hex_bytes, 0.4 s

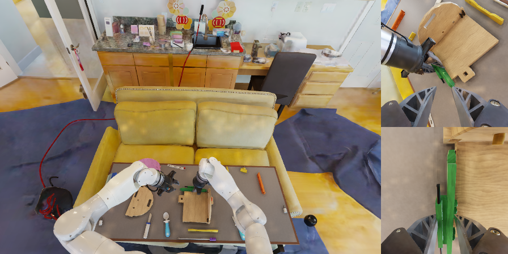R 54 1202 559, -26 97 0, -5 -1 -100, 20. L -50 1057 501, 54 82 16, -55 50 -67, 23. Camera 1451, 2 74 67, 100 -3 0

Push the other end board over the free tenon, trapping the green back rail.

7E97F87FC8047F27FCFFF7469EB8016D2713B4DB63
